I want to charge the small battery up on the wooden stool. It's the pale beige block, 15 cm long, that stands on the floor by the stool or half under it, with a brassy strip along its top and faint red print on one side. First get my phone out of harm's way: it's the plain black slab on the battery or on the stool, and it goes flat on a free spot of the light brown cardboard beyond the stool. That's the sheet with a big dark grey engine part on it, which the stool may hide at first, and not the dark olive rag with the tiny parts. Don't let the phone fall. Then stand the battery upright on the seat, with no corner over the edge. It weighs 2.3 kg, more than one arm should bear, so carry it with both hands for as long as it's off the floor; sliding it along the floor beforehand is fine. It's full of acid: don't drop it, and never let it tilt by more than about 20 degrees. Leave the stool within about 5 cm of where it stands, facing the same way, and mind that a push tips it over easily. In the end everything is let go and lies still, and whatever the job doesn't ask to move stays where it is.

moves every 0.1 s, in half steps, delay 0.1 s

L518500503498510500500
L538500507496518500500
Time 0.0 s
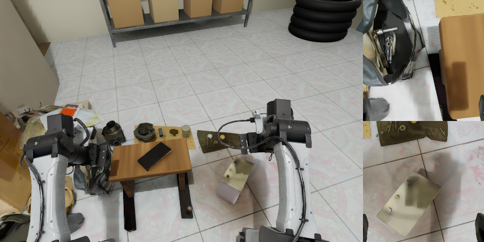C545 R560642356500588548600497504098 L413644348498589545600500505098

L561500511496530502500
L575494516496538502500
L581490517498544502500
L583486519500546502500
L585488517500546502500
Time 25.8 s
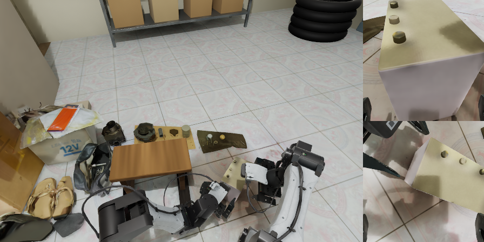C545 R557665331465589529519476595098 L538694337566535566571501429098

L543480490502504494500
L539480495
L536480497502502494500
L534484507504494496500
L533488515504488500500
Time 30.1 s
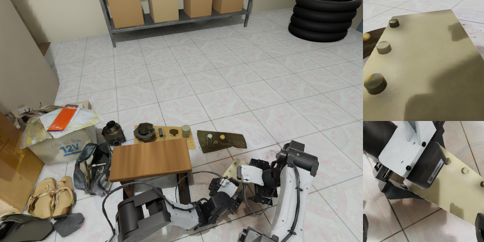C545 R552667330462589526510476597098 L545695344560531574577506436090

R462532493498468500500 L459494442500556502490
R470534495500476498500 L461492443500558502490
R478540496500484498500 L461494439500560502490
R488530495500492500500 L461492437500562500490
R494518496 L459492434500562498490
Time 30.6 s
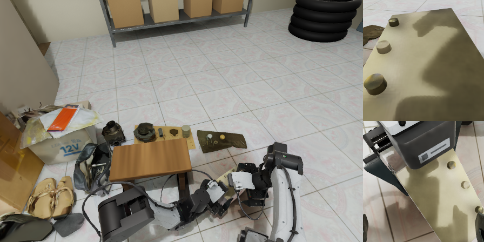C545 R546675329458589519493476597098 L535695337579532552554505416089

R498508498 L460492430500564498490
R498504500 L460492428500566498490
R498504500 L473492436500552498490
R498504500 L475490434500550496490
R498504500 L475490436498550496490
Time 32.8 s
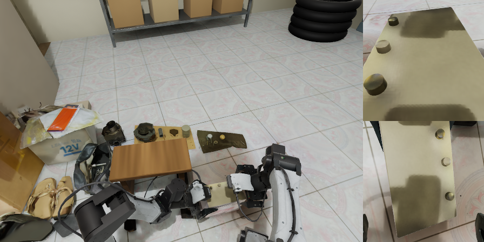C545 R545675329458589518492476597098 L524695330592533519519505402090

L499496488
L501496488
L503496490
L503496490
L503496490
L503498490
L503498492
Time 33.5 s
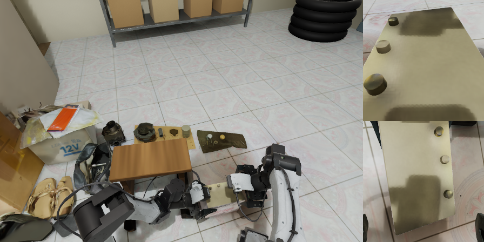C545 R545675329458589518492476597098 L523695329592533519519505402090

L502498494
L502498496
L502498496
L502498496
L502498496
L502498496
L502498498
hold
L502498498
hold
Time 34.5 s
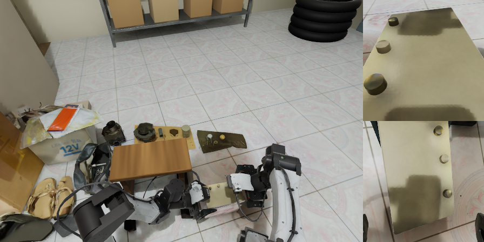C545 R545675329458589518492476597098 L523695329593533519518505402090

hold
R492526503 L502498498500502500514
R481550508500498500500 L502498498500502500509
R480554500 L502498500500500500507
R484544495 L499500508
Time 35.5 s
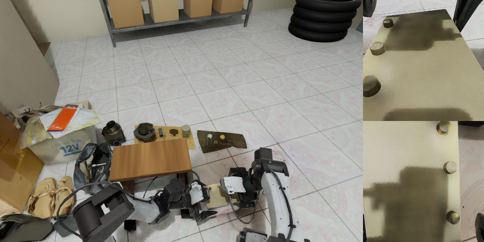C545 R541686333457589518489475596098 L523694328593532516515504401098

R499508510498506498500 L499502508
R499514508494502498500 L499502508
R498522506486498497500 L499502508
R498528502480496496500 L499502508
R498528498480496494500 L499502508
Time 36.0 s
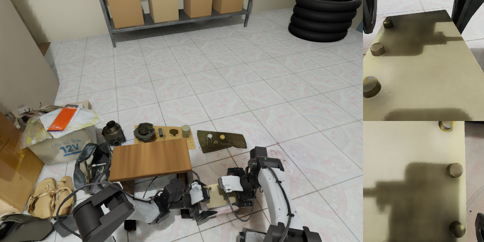C545 R540691333458590509486484598098 L523694328593532516516504401098

R500518498484498495500 L499502508
R502516498490498495500 L499502508
R504514500492500495500 L499502506
R502514500494500496500 L499502506
R502518496494500496500 L499502506
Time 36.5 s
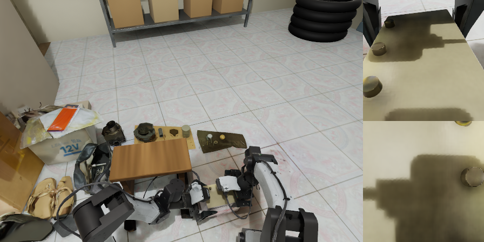C545 R540694333459591501483491598098 L523694328593532517516505401098

R501518494492500495500 L500502504
R501518494492502495500
R502512498494502496500
R504506498496504498500
R504504498
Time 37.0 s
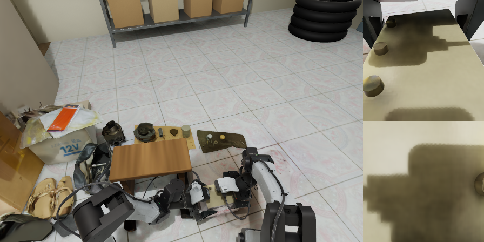C545 R539697332460592497481495598098 L523694328593532518517505402098

R504502498
R504502498
R504502500
R504502500
hold
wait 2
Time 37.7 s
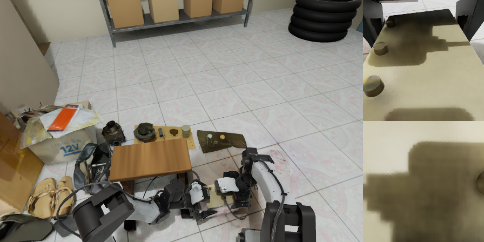C545 R539697332461592497482495598098 L523694328593532518517505402098

hold
R500500500500500500494 L500502500500500500492
R500500500500500500494 L500502500500500500492
R500500500500500500489 L500502500500500500485
R500500500500500500489 L500502498500500500485
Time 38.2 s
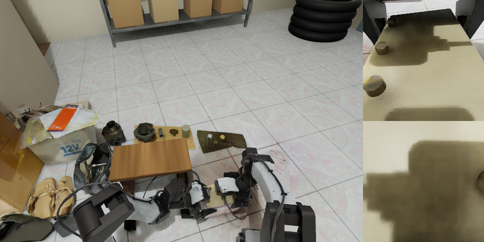C545 R539698332461592497482496598089 L523694329593532519518505402090

R500500500500500500489 L500502496500502500485
R500500500500500500489 L500502498500502500492
R500500500500500500494 L500502498500502500492
R500500500500500500494 L500502496500502500492
R500488498500500500494 L500490496
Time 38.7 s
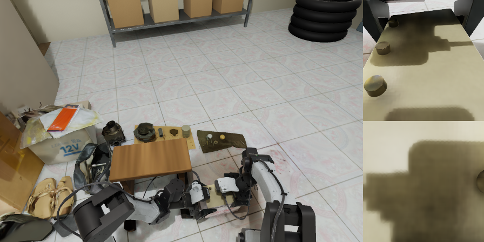C545 R539698332461592497482496598086 L523694329593532519518505402090

R500478498502500500504 L500480496
R502460500506500501500 L501462494504502500490
R502444500508500501500 L501444494506502501490
R505416488512508499500 L503414486511510493490
R507388487520516498500 L505386484519518486490
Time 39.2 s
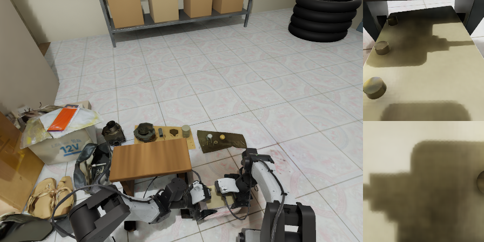C545 R539697328461592493484501599086 L523694326592538514516500401090

R507374487526522498500 L505370484526526476490
R501372488530524499500 L499366486528528472490
R485380489530524505500 L483372487526528472490
R471384486527522508500 L469370483525528470490
R456386492527516514500 L455372488524522472490
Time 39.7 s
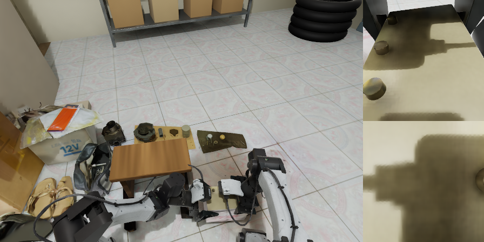C545 R540683321465594500500500600086 L524681321595531501500501400090

R446390497529512516500 L447374490522516474490
R436394501528506522500 L437376491522512476490
R432396500528504526500 L431376490520510476490
R424392502525500534500 L427376488520506476490
R420390501527496538500 L423376486520504476490
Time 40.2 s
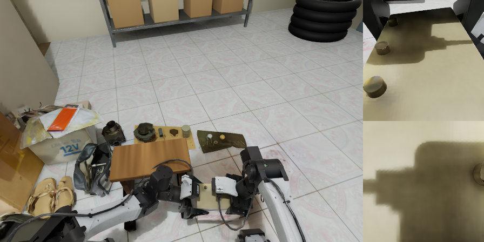C545 R531673318459591505507498600086 L514671319596527495494503400089

R418388501527494542500 L423378487520502476490
R418384499526492546500 L423378487522500478490
R422380497526492550500 L429378484522500478490
R426376494526490554500 L433376484524502478490
R432372496527490556500 L439372487526502476490
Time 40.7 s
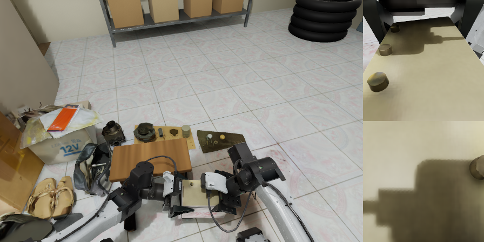C545 R517664318445583505504497600086 L501661318597524498497503400090

R434366496529490559500 L443368487526502476490
R438362495529490559500 L447364484528502476490
R443358489527488560500 L451360482526502476490
R447352488525488564500 L456358480526502476490
R447346486525486566500 L456356478526502478490
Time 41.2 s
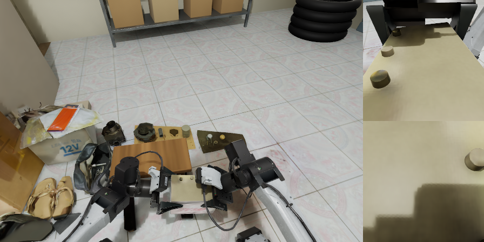C545 R508657319430571505501494600086 L492652319598522501500505400089

R457358482525488558500 L466374475526504480490
R459352481523486560500 L466374473526504478490
R458346478523484564500 L466374471524504478490
R464354475521484558500 L470378469524504480490
R464350473519482562500 L469374467522504480490
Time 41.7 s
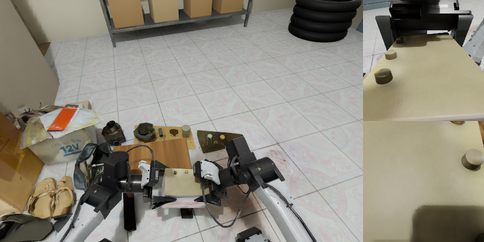C545 R503650322419558506501491600086 L487644321598519505504509400090

R464344471517480564500 L469374465520504482490
R468352469517480558500 L473380466520504482490
R473358468513480555500 L475384464519504484490
R473358468511478555500 L475386464517504483490
R472352470513476559500 L471380467517502483490
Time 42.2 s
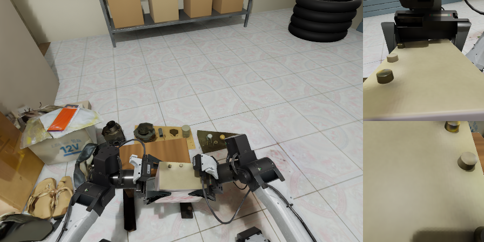C545 R498642324410544505500488599087 L484636323598515509507511401090

R477360468509474555500 L475386466515502485490
R481372468504474549500 L477398466513504487490
R484380471504474543500 L479406468511504489490
R486386475505474539500 L480412474511504489490
R490390479507476535500 L480414476513504489490
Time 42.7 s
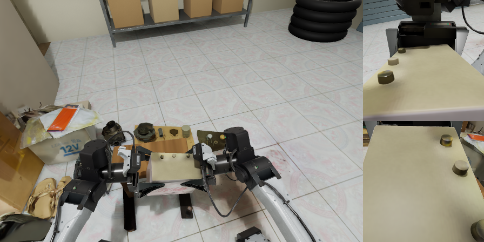C545 R492631327403524500497487599087 L479626325598512514512513402090

R489394485507476533500 L480418480515504491490
R489396489508478529500 L479420484515502491490
R486402505510478525500 L474424500515502491490
R484404521512478523500 L471428514517502493490
R481406535516480519500 L470432528519502494490
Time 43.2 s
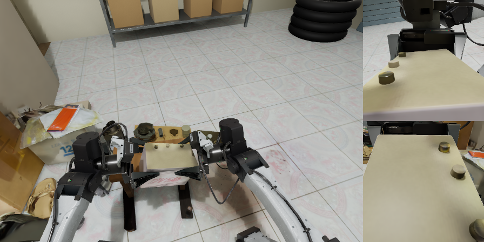C545 R487627334401513493492492599087 L475621332598511519518509402090

R483400539523482518500 L469428532527502494490
R493396515529486518500 L479426506531506495490
R495396518531488519500 L479424508532506497490
R492396525529488516500 L479426516532504497490
R495396518531488517500 L481426508532504497490
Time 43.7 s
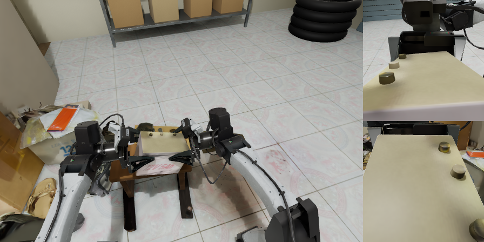C545 R481628348401511488487497599087 L469622345597511523522504403090

R494404524531490517500 L481436514532504497490
R491408531531490517500 L478438520532504497490
R494404526531492517500 L481434514532504497490
R496424520531492515500 L483456509530504499490
R499440512531492515500 L486472503530504499490
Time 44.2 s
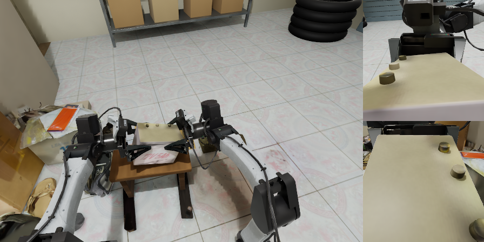C545 R477631359402509485485498599087 L465625356596510525525504403090

R502446504531492515500 L489480493530504499490
R504456494527492514500 L491490483526504498490
R507460487517494511500 L494494477518504498490
R507472487511494509500 L494504479512502499490
R509484489506494504500 L496512482506502499490
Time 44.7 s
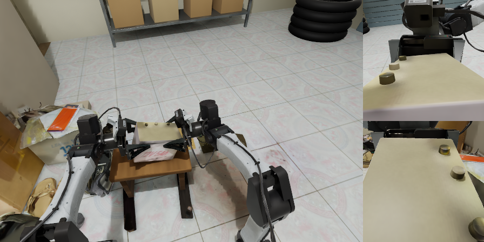C545 R475633363401507484484492598087 L463627359597507525524509403090

R509494493502496504500 L497522484502502498490
R511492493504496504500 L497522486
R512500495498496502500 L499528488498500500490
R512508497 L501532490496500500490
R514512499494496499500 L501538492494500499490
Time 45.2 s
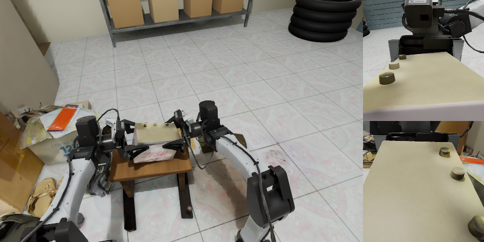C545 R474633362402506484483490598087 L462628359597505525524510403090

R514512499494496499500 L501536494494498499490
R516516501492496499500 L500540496492498499490
R516520503490498499500 L502544498488498501490
R516526505488498499500 L502546500488496501490
R515530507486498499500 L502544502488496501490
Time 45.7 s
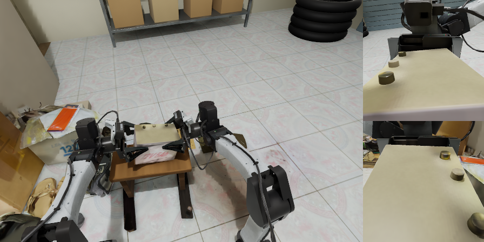C545 R474634362402506483482491598087 L461630358597503524523509403090

R513528509488500499500 L504542502490496501490
R513526509488500497500 L504534502492496501490
R513522511490502497500 L506526501494496501490
R513518511 L506520501496496504490
R511516511 L506514501498496504490
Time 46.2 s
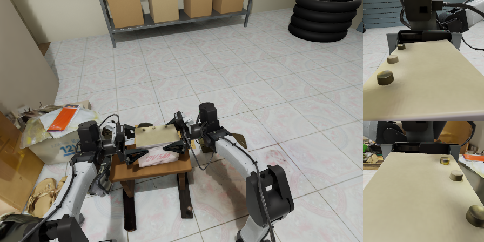C545 R475635361402506481481495598087 L461634358597503523522504403090

R511514511 L506512502500496504490
R511514513 L506508502
R511514513 L506508502
R509512513 L504506502
R507512511 L502506502
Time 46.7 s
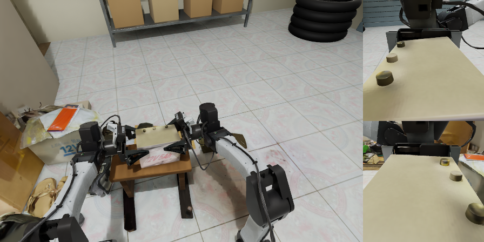C545 R475636361402505480480496598087 L462635358597504523522503403090

R505510510 L500504502
R503510510
R503510510
R503510510
R503508510
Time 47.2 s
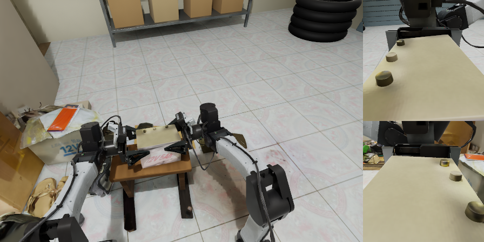C545 R476636361402505480480495598087 L462635358597504523523504403090

R503508510
R503510510
R503508512
R501508510
R501508512
R501508510
R501508510498504498514 L498498502500498500514
R501508510498504498512 L498500502500498500509
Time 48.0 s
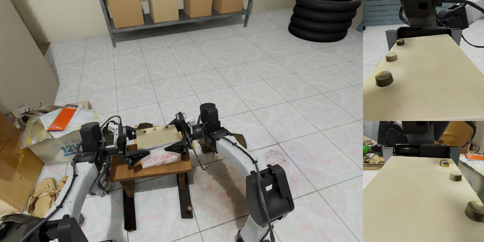C545 R476636361402505480480496598088 L462635358597505523523504403090

R499504508500502498508 L498500502500498500507
R492492497 L501500494498504496500
R492486497508500503500 L501500494498506496500
R492484497508500503500 L501500494496506498500
R506482499 L491496491496504498500
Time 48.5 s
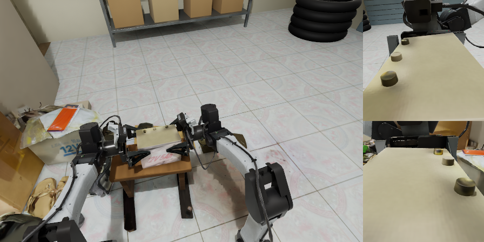C545 R477639363402505481481497598098 L462636359596506527527504404098

R520482504 L483486493
R539470509504506500500 L467468489510500499500
R561454517512510505500 L451456488516496497500
R577446520518514505500 L443448483520490498500
R585436521518518505500 L437444481522484500500
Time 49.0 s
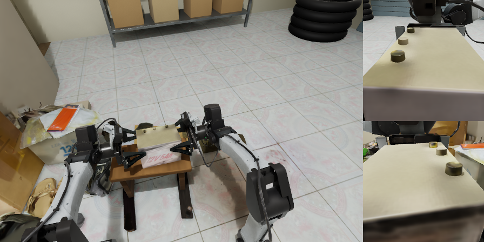C545 R482640365402507484484506599098 L456637358595508531532496405098

R563438511526514506500 L456446480520488500500
R554438507526514506500 L463446481518486500500
R550444502520514506500 L470452479514486499500
R552448502514516503500 L468466475500484496500
R542458498506514502500 L474482480493486493500
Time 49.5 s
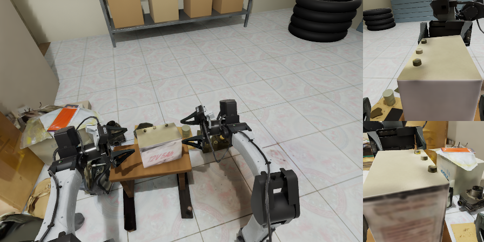C545 R494634370400507497497498600099 L446629357589506545545508411098

R531468491502508502500 L477490486495488494500
R523472486500506502500 L483492489495490494500
R523476486500504502500 L485490487495490494500
R519476484500504504500 L487490487496492496500
R519474484502504504500 L487492487496492496500
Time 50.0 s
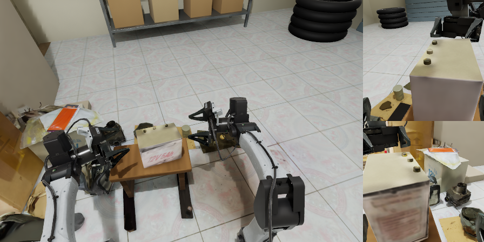C545 R501631373401507507507496600099 L442626355583506555555506417098

R518476481500504504500 L487492489498492496500
R518478481498504502500 L489492489498492496500
R512482481 L493494487496496496500
R508484481 L497498490
R504480480 L499500492
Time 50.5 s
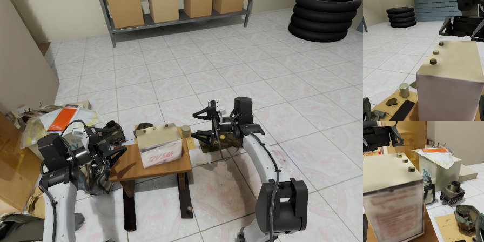C545 R503630373401507511511498599099 L439625355580506560560506420098

R504480480504496504500 L501500490
R504480480504496504500 L501500490
R502482478 L501498490
R502486480 L503498490
R501492486 L505498490
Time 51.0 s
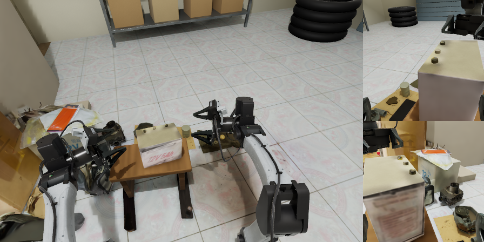C545 R504628372401507512512497599099 L439625355579506561560505420098

R501498492 L505498492
R500500496 L504498494
L502500496
hold
hold
